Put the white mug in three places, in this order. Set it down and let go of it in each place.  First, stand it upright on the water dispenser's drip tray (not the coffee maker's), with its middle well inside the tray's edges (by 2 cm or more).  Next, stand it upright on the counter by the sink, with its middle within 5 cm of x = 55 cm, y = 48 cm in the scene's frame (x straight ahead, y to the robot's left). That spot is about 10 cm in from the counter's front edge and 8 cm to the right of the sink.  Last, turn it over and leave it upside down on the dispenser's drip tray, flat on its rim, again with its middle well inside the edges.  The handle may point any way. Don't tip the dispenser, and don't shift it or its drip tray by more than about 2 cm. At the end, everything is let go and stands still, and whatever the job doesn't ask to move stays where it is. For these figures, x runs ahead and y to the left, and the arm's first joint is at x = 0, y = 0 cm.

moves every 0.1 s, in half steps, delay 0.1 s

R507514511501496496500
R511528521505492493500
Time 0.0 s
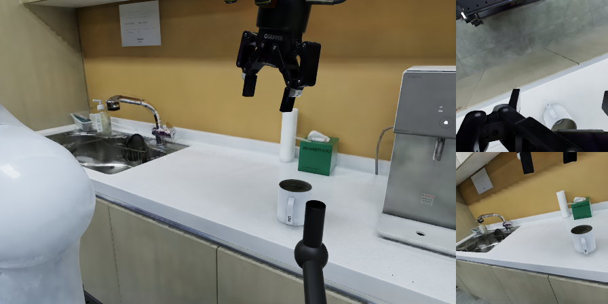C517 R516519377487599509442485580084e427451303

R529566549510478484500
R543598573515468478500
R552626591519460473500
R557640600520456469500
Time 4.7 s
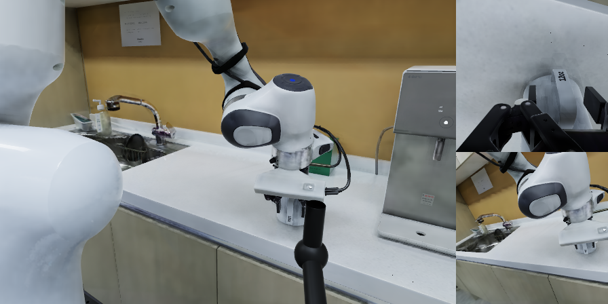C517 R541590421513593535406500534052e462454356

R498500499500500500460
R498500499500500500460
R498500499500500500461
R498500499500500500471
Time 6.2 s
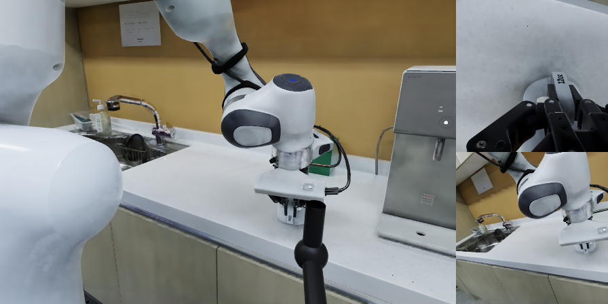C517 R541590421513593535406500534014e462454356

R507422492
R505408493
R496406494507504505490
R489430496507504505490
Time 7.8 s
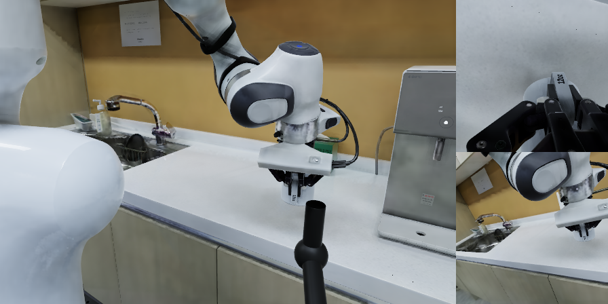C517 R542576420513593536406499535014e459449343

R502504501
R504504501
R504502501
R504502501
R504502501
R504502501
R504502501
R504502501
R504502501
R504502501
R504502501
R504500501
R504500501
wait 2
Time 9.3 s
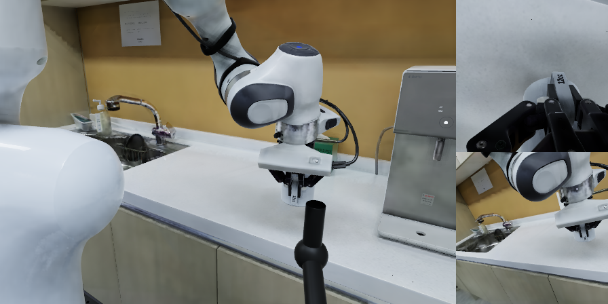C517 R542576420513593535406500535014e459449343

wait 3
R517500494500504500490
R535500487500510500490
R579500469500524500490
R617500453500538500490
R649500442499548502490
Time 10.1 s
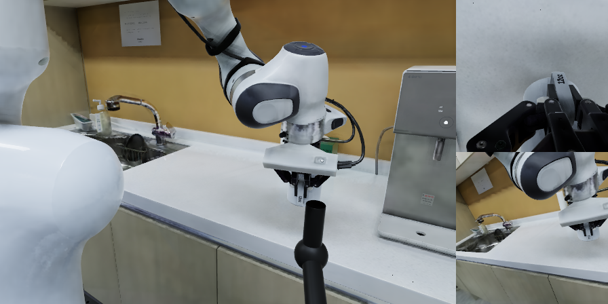C517 R545576419514593535407500538014e459449344

R666502437501552503490
R671506439501554503490
R674508442501556503490
R670514447501554503490
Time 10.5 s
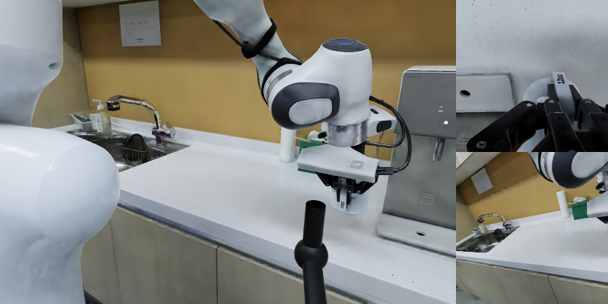C517 R570575407524593529421501561014e466453352

R665516452501554503490
R643530463501546503490
R625542471501540503490
R590552488501528503490
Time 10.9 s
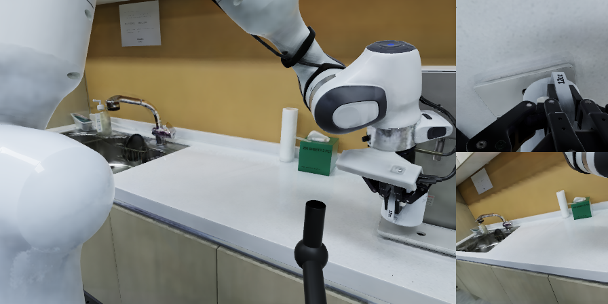C517 R593576399530593522438501578014e475460361

R559556500503518503490
R533546510504510501490
R517534513506506502490
R511516510506504500490
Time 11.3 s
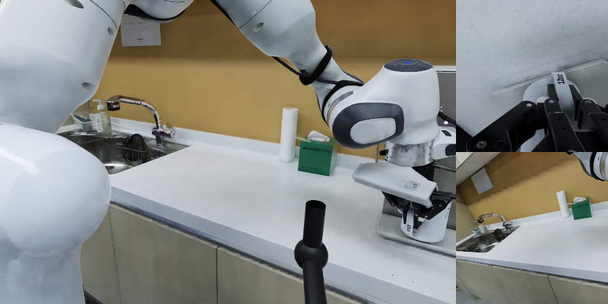C517 R601583397531593518445502583014e481467367

R507508505506504500490
R504506501
R504506499
R502506501
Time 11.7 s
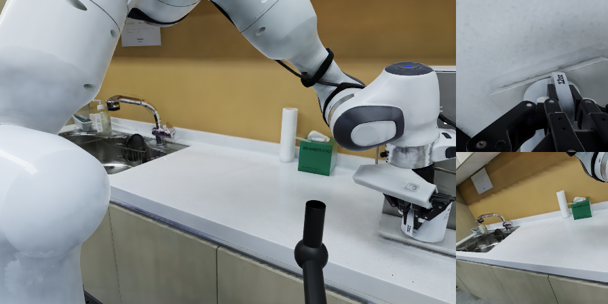C517 R602584398531593519445501584014e482468368

R502506501
R503506499
R503506499
R501506498
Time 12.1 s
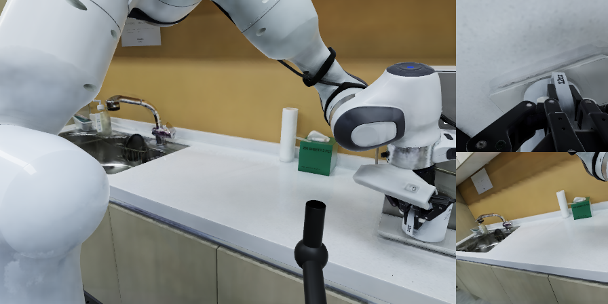C517 R602584398532593520447500585014e482469367

R499506497
R498506499
R498506499
R498506499
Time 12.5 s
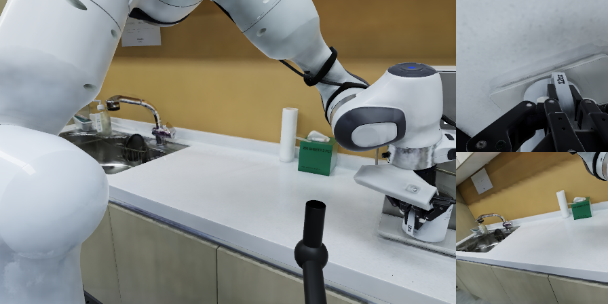C517 R602584398532593521446499584014e483469367

R498506499497500501540
R498506499497500501540
R498506499497500501540
R500498500500500500539
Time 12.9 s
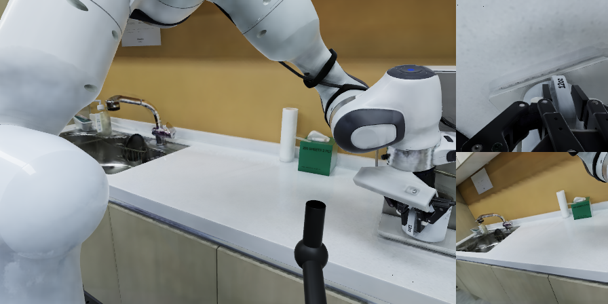C517 R602586398531593520446500584029e483469368

R502490501501500498529
R504486501501500498520
R502486501501500498511
R498490499
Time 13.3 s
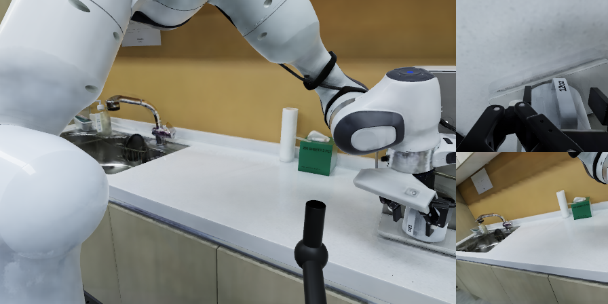C517 R602586398531593520446500584061e483470368

R497492497
R495494496
R494494498
R494496498
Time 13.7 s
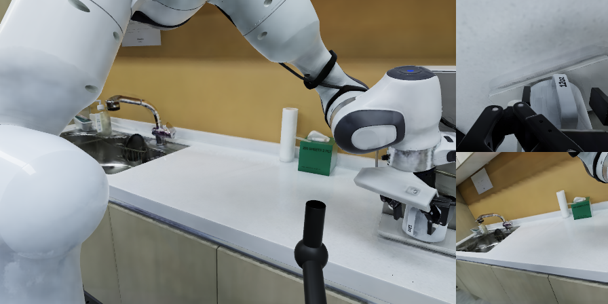C517 R603585399532593520446500584063e483469368

R492498497
R492502497
R492502497
R494502498
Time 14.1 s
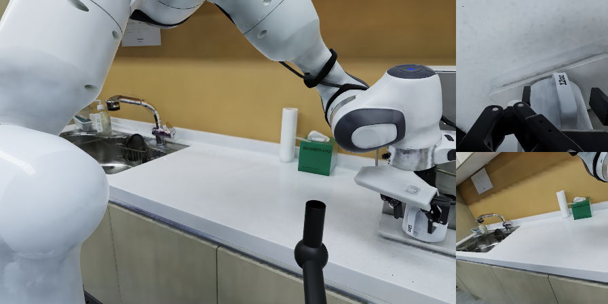C517 R603585399532593520446500584063e483469368

R496500499
R498500499
hold
hold
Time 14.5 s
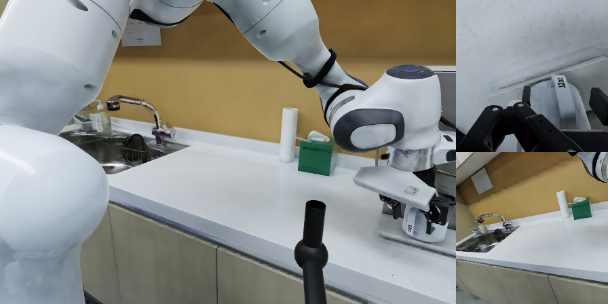C517 R602585398532593520446500584063e483469367

hold
R500500500500500500460
R500500500500500500460
R500500500500500500460
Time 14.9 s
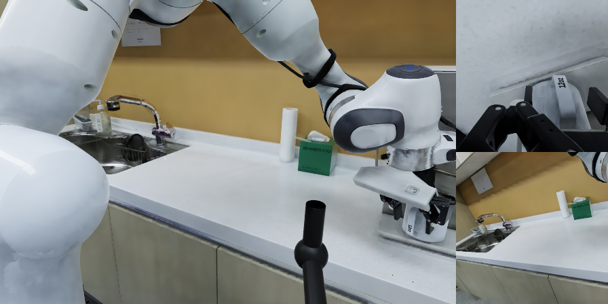C517 R602585398532593520446500584054e483469367

R500500500500500500460
R500500500500500500461
R500500500500502500470
R500500500500502500480
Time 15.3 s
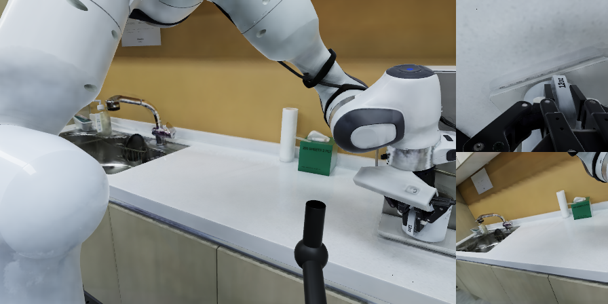C517 R602585398532593520446500584017e483469367

R500500500500502500487
R500500500500500500487
R500500500500500500487
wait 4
R499490497
R497480497
R477454500502496501490
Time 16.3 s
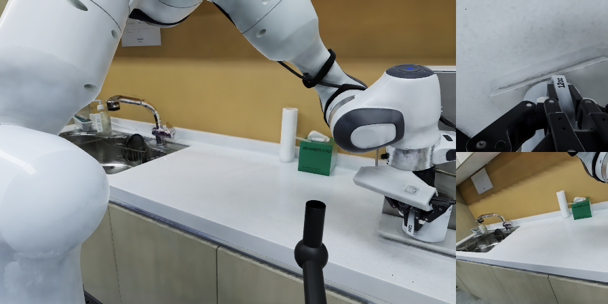C517 R602585398532593520446501584014e482468367

R455428507502492501490
R409432535504482501490
R367446562506472502490
R334468580505466504490
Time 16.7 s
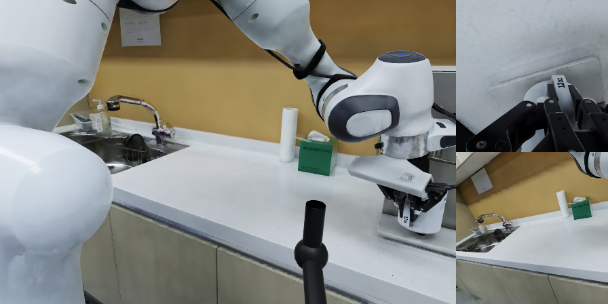C517 R596579399531593520442502582014e477464364

R322482586504462501490
R322488586504460499490
R324488585505462498490
R329486582505462498490
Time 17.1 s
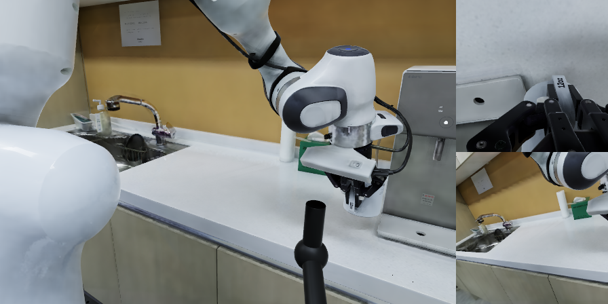C517 R571578413525594525428500569014e467456358

R334484582505462498490
R336482583505462498490
R340482582505462498490
R342482583506464496490
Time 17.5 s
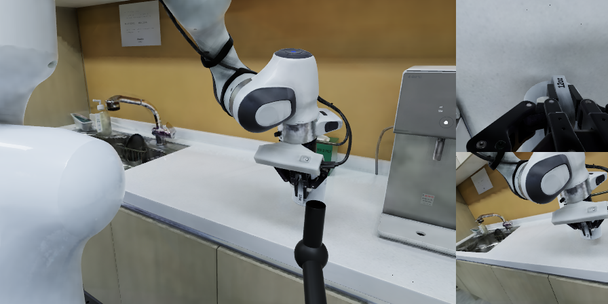C517 R547579424519594529417500555014e460452352

R344482583508464496490
R345484586505464498490
R347484587505464498490
R351486588505464498490
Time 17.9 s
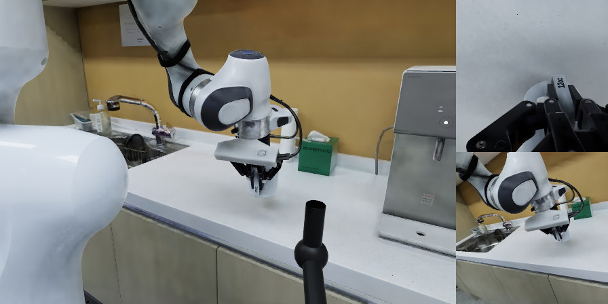C517 R518579438512594533406500535014e455449347

R353486589505464498490
R352488591505464498490
R351490592505466498490
R352492595505466498490
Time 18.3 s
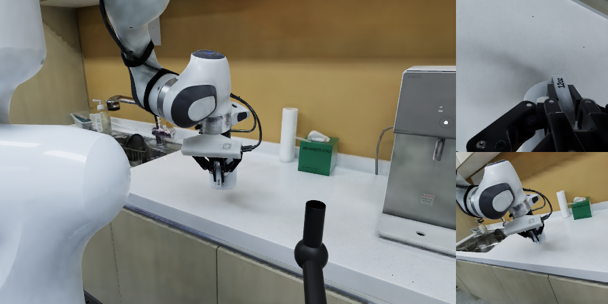C517 R496579449506594535402499518014e451449348

R353494599504466499490
R355496605503466499490
R355500611503466499490
R354506615503466499490
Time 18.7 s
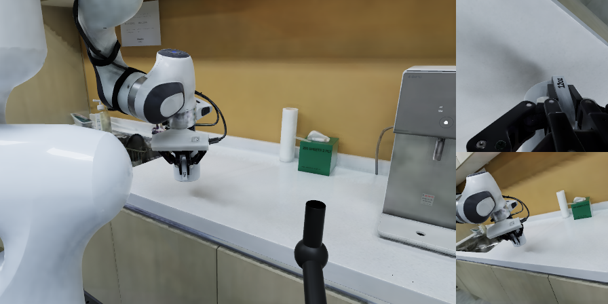C517 R467578461498593537400500495014e446450351

R351510616500466500490
R351512616500464500490
R351512616497464501490
R361520611497466501490
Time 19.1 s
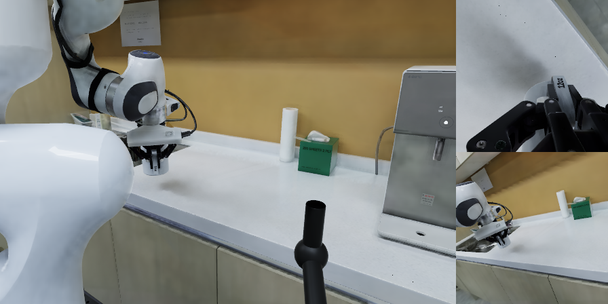C517 R443578474492592537403501477014e442452359

R370528606497470501490
R399546591497476501490
R422560578497480501490
R456564561497488501490
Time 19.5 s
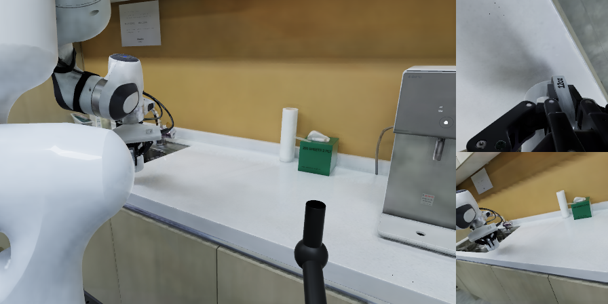C517 R423581484486593535407500462014e438457368

R480562548500492500490
R496546539
R502532535
R503516533
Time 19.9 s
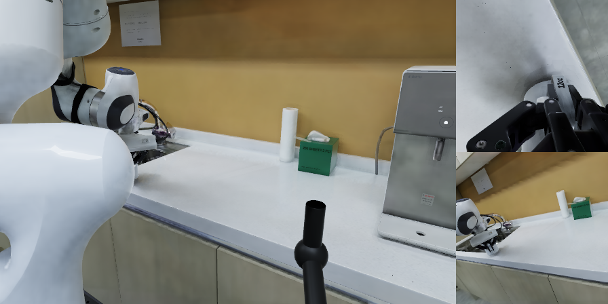C517 R419590487486593533409500459014e436462375

R504506531
R504502531
R502502529
R503502527
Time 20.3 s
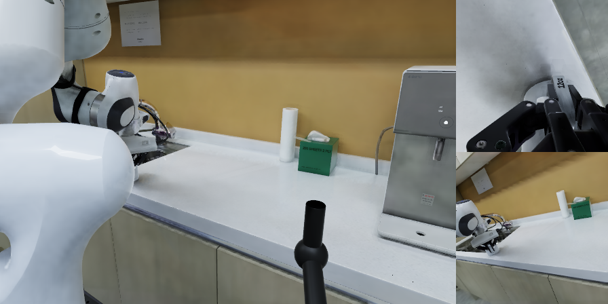C517 R418591488486593533409501459014e436463376

R503504527
R504504525
R502504518
R500504511
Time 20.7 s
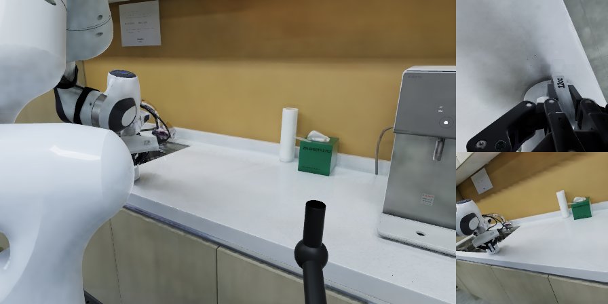C517 R419591490485593534409501458014e436463377

R497502503
hold
R498498495
R499498496
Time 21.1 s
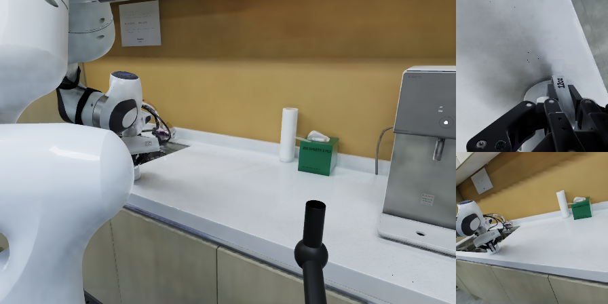C517 R419592492484593534409500458014e436465379

R501498496
R501498496
R501498496
R501498496
R501498496
R501498496
R501498496
R501498496
R501498496
R501498496
R501498496
R501498496
R501498496498500499524
R501498496498500499524
R501498496498500499523
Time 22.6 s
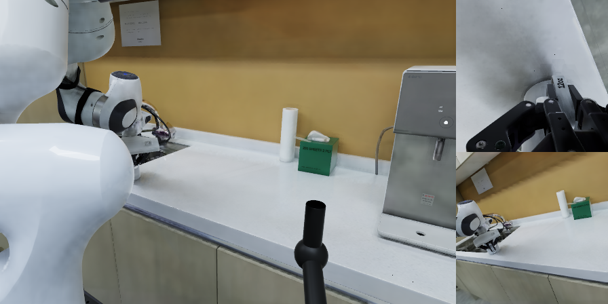C517 R419591492484593534409500458019e436465378

R498502493497500501514
R498508493497500501505
R496508492
R498506495
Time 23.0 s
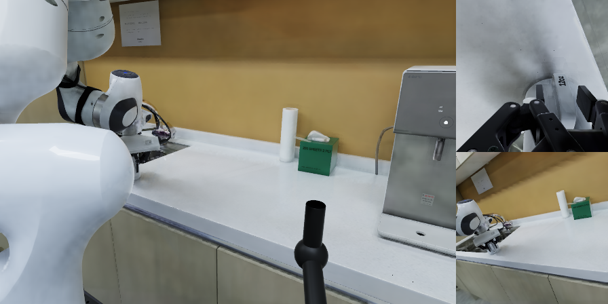C517 R419591491485593535409500458038e436464378

R496504499
R496502501
R497502501
R497500503
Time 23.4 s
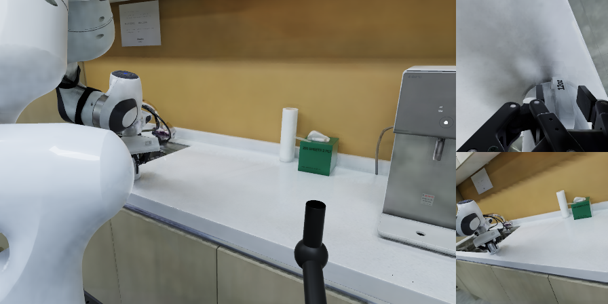C517 R419591491485593534409500458038e436464378

R497500503
R503494492500498500514
R508488484500498500514
R522468457496508505511
